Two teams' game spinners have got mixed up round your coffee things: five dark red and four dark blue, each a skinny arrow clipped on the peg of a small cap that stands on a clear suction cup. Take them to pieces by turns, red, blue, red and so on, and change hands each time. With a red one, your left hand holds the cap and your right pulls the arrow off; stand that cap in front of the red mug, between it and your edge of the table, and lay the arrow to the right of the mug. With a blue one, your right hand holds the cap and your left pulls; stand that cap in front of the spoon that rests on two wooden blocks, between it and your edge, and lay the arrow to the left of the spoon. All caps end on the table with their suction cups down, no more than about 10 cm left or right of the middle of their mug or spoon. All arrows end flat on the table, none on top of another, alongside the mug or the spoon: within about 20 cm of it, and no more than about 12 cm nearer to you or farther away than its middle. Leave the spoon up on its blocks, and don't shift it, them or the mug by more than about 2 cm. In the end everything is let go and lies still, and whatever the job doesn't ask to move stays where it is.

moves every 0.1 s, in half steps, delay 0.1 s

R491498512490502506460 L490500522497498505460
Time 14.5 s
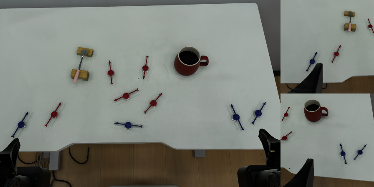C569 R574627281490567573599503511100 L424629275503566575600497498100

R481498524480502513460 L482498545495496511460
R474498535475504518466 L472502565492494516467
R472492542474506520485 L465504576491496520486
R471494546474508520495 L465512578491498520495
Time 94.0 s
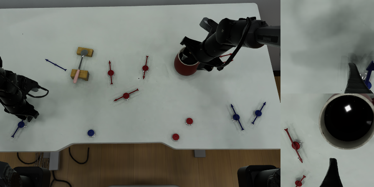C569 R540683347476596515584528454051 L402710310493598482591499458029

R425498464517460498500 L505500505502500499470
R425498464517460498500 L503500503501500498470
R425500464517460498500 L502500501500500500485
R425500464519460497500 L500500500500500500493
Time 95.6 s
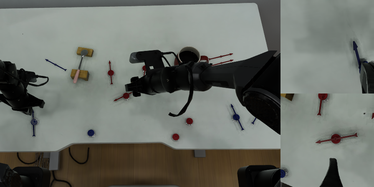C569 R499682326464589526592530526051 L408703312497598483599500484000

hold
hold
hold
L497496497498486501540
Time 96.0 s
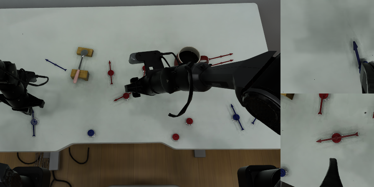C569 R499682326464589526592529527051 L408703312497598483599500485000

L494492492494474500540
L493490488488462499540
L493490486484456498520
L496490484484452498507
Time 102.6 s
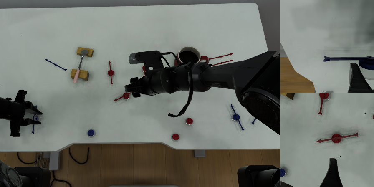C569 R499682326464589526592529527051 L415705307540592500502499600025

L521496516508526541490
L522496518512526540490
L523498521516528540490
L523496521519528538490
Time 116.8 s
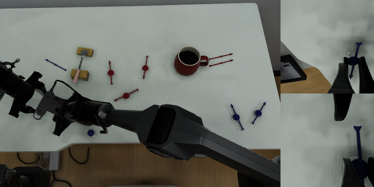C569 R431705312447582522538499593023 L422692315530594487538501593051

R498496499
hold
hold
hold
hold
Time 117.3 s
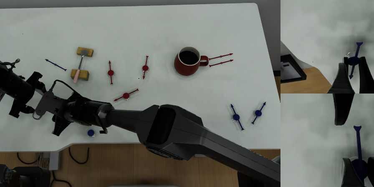C569 R431705312447582522537499593023 L422692315530594487538501593051

hold
L499526502500500500478
L499546502502500501478
L499544504502500501489
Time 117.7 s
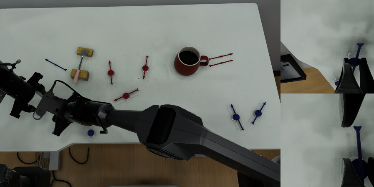C569 R431705312447582522537499593023 L423695315531594486537502593035

L500540506
L501536504
L501528504
L500522506
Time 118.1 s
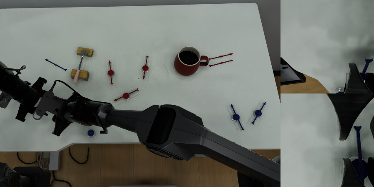C569 R431705312447582522537499593023 L423702314531594486537502593029

L500518508
L500512508
L499506510
L497502510
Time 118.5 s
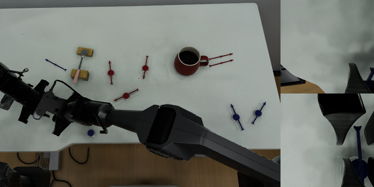C569 R431705312447582522537499593023 L424704313531594486537502593029

L497500510
L497500510
L497500510
L497500510502500501471
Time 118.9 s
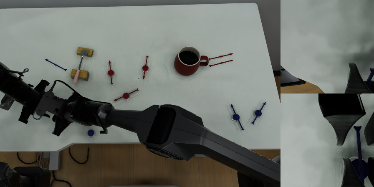C569 R431705312447582522537499593023 L424705314531594486537502593029

L498500508502500501471
L499500504502500501486
L498498501500500500493
L498492501500500500493
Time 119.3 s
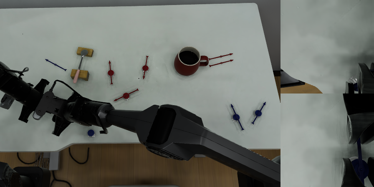C569 R431705312447582522537499593023 L423705314530594487537501593008

L499486502500500500493
L499476502
L499468502
L500472500
R502508499 L501480498
R503512497 L503486497
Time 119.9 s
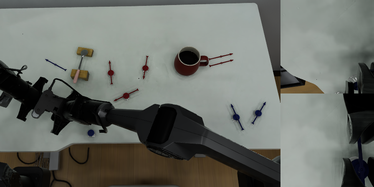C569 R430703312446581523538499593023 L423703315530595488538500593008

R503512497 L503486497
R503510497 L503486495
R503510497 L503486495
R503508497 L503492495
R499496502 L502498494
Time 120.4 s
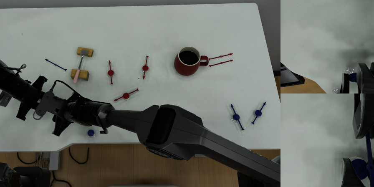C569 R431706312447582522537499593023 L423701315530594488537500593008

R497488505 L501500496
R497490505 L501500496
R497490503 L501502496
R497490503
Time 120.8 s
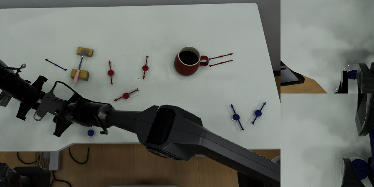C569 R431706311447582522537499593023 L423701315531594487537501593008

R497490503
R497492503
R498494501
hold
hold
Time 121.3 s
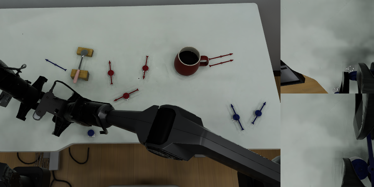C569 R431705311447582522537499593023 L423701315531594487537501593008

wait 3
R500512500 L477494508
R500524500 L454488519
R500530500 L442486538501502502493
R502538499 L440488556503504503493
R503534497 L457496569503506505493
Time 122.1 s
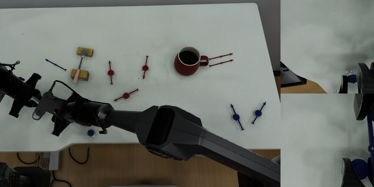C569 R430707312446581522537499593023 L416699320529595488539500592008

R502526499 L474506574501506504493
R502520499500500500516 L485510581
R502514501500500500516 L493510583501504502493
R502512501500500500510 L495510581501506502493
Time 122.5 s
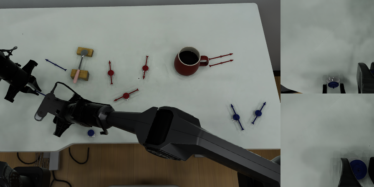C569 R430709312447582522537499593032 L413700331527596488543499591008

R501512498 L496510579501506504493
R509490496 L495510581501506504493
R518468494497504497500 L493510581501506504493
R526460496486516498500 L494512579501506504493
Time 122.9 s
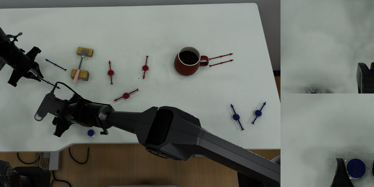C569 R431708312447582522538499593037 L412702344524596488547499588008

R527456501479528501500 L494512579501506504493
R536470505471536499514 L495522565
R547486508468540496514 L496534553499504502493
R556498515469544494508 L496538530
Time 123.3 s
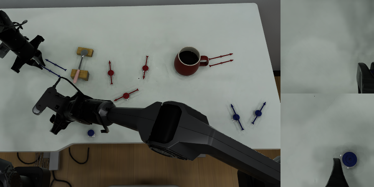C569 R434700311449584521549508587047 L411705357522597488550499587008

R557502517469544494500 L498536516
R557502519469544494500 L498528508
R557500519471544492500 L498520508
R557500517471544492500 L498510508502500501514
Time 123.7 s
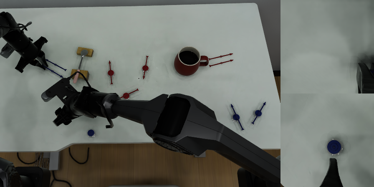C569 R441698314456588519569520570051 L411711358522597487551500586008

R558500515470546494500 L497504510504500501514
R558500515472546495500 L497504510504500501509
R558500515472546495500 L498504508
R558500515473546493500 L496482509
